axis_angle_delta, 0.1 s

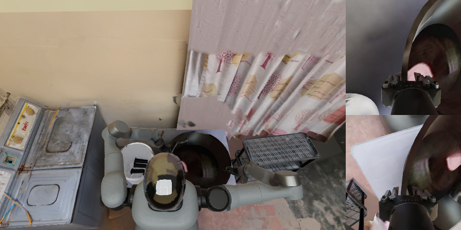R 316 -444 83, 29 36 -89, 25 87 43, 41. L 434 -5 81, -13 -41 -91, -27 -87 42, 40. Camera -176 -17 1560, 56 0 -83, 2 -100 2

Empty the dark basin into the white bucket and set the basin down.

right position: -0.5 -1.7 3.6; rotation: -0.09 0.11 -0.99 0.9; gripper: 4.7
left position: 1.0 1.5 3.9; rotation: 0.00 -0.99 0.16 0.5; gripper: 4.7
